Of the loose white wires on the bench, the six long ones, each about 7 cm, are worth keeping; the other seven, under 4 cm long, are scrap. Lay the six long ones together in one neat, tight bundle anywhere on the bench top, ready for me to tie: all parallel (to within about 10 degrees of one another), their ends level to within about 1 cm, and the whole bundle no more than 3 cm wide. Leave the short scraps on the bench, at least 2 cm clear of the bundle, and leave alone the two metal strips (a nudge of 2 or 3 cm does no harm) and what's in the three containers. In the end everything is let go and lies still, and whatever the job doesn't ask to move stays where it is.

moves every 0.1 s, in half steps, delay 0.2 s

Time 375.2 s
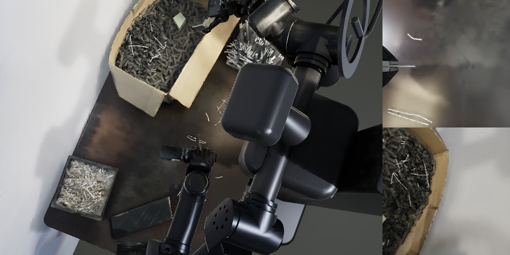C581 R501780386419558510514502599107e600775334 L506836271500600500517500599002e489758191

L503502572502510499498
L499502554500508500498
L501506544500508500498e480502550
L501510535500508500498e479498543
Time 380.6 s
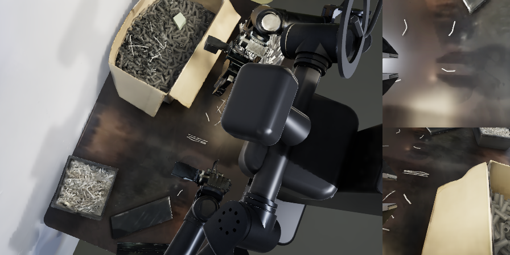C581 R524812328460579453517557581032e618759357 L515827250499600500538500593021e481739178

R501530466510468480500e411504565
R501530469511468481500e405500561
R501530475515466484500 Le490494507
R499530476516466488500 Le490494507
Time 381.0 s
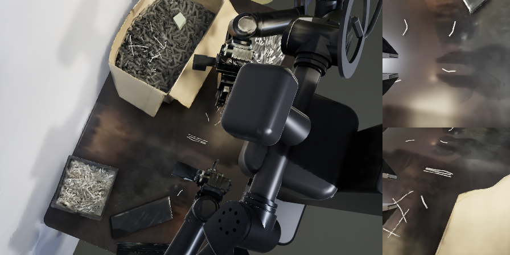C581 R526819319487586451506550586032e600761371 L515827250499600500538500593021e481739178

R497528475518466491500 L497498504
R497526475518466491500e409504515
R495526476518466496500e411500514
R495526485521466499500
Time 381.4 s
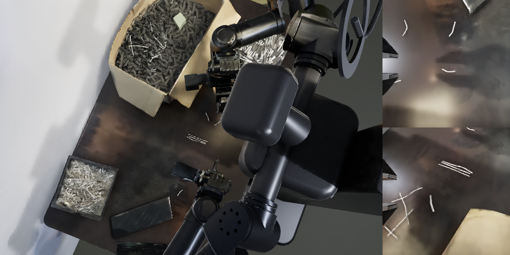C581 R528825314506592461489539591032e584764374 L515827250499600500538500593021e481739179

R497526484521466501500
R498526481520466504500
R498524486519466507500e437494497
R498524486518468509500e439490503
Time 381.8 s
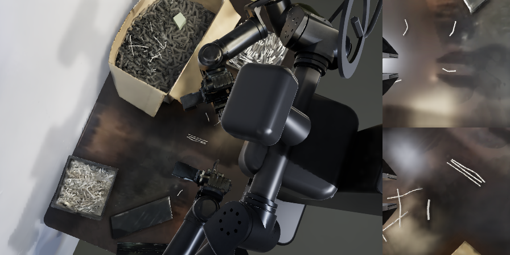C581 R528830312512596476470527592032e571765373 L515827250500600500538500593021e480739179

R493514499512480507500
R497510495508482507500
R496514497511480508500
R500514491509480509500e466488503
